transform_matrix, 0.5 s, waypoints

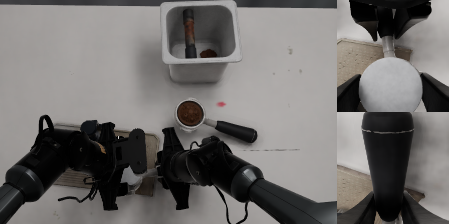R 279 -3 47, 12 37 -92, -97 -14 -18, 26. L 270 70 101, 3 -36 -93, -100 -4 -2, 63. Camera 100 -9 899, 35 -1 -94, -3 -100 0
right matrix: 0.198 -0.973 0.117 0.279 -0.918 -0.142 0.371 -0.003 -0.344 -0.181 -0.921 0.047; gripper: 0.026
left matrix: 0.033 -0.999 0.031 0.270 -0.931 -0.042 -0.362 0.070 0.363 -0.017 -0.932 0.101; gripper: 0.063

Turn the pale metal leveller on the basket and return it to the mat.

right matrix: 0.199 -0.973 0.117 0.279 -0.918 -0.143 0.371 -0.002 -0.344 -0.181 -0.921 0.048; gripper: 0.000
left matrix: 0.440 -0.885 0.151 0.263 -0.836 -0.466 -0.291 0.080 0.328 0.002 -0.945 0.087; gripper: 0.021
